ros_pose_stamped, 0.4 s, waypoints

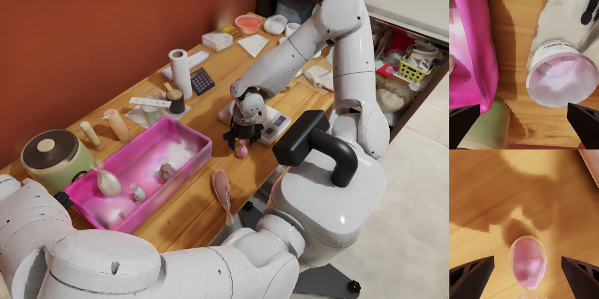R 311 -176 58, 0 0 -100, -50 -87 0, 61. L 480 427 206, 42 4 -91, -9 100 0, 89. Camera -28 321 868, 39 -45 -81, -76 -65 0
right_pose: {position: {x: 0.3110, y: -0.1757, z: 0.0577}, orientation: {x: -0.966, y: 0.257, z: 0.001, w: 0.001}}
right_gripper: {position: 0.0608}
left_pose: {position: {x: 0.4803, y: 0.4268, z: 0.2062}, orientation: {x: -0.044, y: 0.976, z: 0.009, w: 0.215}}
left_gripper: {position: 0.0891}

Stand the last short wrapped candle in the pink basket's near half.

right_pose: {position: {x: 0.3107, y: -0.1758, z: 0.0415}, orientation: {x: -0.966, y: 0.257, z: 0.001, w: 0.001}}
right_gripper: {position: 0.0603}
left_pose: {position: {x: 0.4803, y: 0.4267, z: 0.2063}, orientation: {x: -0.043, y: 0.976, z: 0.009, w: 0.215}}
left_gripper: {position: 0.0894}
